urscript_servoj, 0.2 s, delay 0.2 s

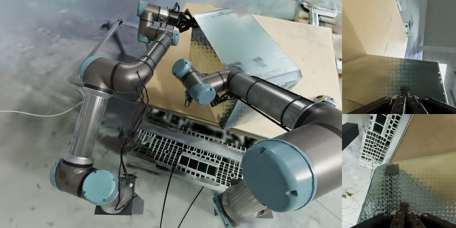R joints 113 -86 114 -105 -128 111, 405 -170 174, 7 -63 -77, 99 10 0, 0. L joints 72 -29 41 -148 -152 124, 841 -69 276, 6 -95 -32, 12 -31 94, 0. Camera -119 48 933, 51 1 -86, 2 -100 0
servoj([1.9660, -1.4948, 1.9863, -1.8300, -2.2309, 1.9445]) # right
rq_move(255) # right
servoj([1.2653, -0.5086, 0.7144, -2.5917, -2.6552, 2.1709]) # left
rq_move(255) # left

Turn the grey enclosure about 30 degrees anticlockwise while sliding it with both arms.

servoj([1.9718, -1.4853, 1.9736, -1.8146, -2.2289, 1.9633]) # right
servoj([1.2686, -0.5022, 0.7004, -2.5770, -2.6598, 2.1809]) # left
